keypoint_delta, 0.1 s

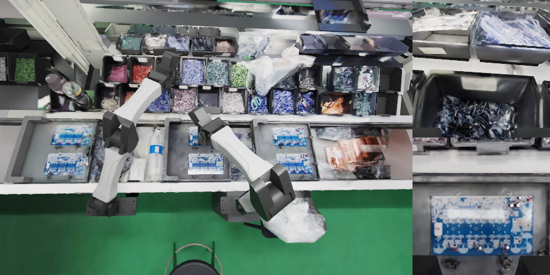R 47 777 226, 0 95 32, 100 -1 1, 24. L -131 778 573, -8 60 80, 99 0 11, 18. Camera 956, 6 95 31, 100 -6 0

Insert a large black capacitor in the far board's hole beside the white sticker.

R500500500504500500495500500 L503496498507499500498499501
